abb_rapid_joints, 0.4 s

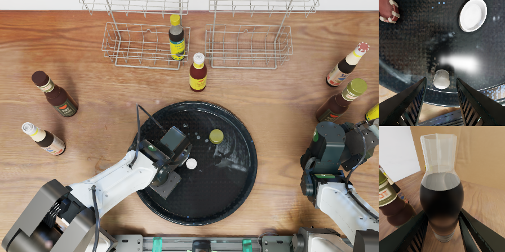R joints -1 74 16 29 58 23, 267 -400 152, 44 -86 -25, -89 -46 3, 51. L joints -39 89 41 -42 0 -1, 177 113 29, 0 0 -100, -61 -80 0, 54. Camera 28 30 896, 34 1 -94, 0 -100 0
T_ROB_R: MoveAbsJ [-1.4,73.6,16.1,29.3,57.6,22.9], vmax, fine, tool0;
T_ROB_R: g_MoveTo 50.6;
T_ROB_L: MoveAbsJ [-38.9,88.6,40.6,-42.1,0.3,-0.6], vmax, fine, tool0;
T_ROB_L: g_MoveTo 54.2;

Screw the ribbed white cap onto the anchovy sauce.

T_ROB_R: MoveAbsJ [-1.5,73.0,17.2,30.3,58.6,22.8], vmax, fine, tool0;
T_ROB_R: g_MoveTo 9.4;
T_ROB_L: g_MoveTo 54.8;
